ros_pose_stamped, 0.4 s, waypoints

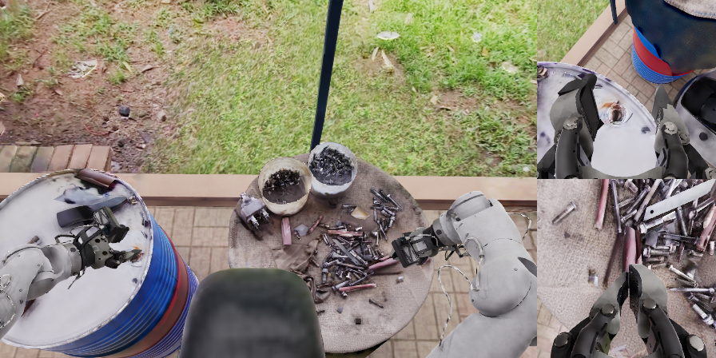R 380 -361 72, -18 58 -79, 94 35 4, 0. L 388 340 138, 48 -60 -64, -78 -62 -1, 52. Camera 64 -34 1136, 46 2 -89, 2 -100 -1
right_pose: {position: {x: 0.3800, y: -0.3612, z: 0.0718}, orientation: {x: -0.536, y: -0.780, z: -0.199, w: 0.255}}
right_gripper: {position: 0.0000}
left_pose: {position: {x: 0.3885, y: 0.3397, z: 0.1385}, orientation: {x: 0.816, y: -0.394, z: 0.383, w: 0.181}}
left_gripper: {position: 0.0524}

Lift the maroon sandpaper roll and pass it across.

right_pose: {position: {x: 0.3790, y: -0.3575, z: 0.0723}, orientation: {x: -0.527, y: -0.786, z: -0.213, w: 0.245}}
right_gripper: {position: 0.0400}
left_pose: {position: {x: 0.3880, y: 0.3386, z: 0.1381}, orientation: {x: 0.815, y: -0.394, z: 0.382, w: 0.183}}
left_gripper: {position: 0.0519}
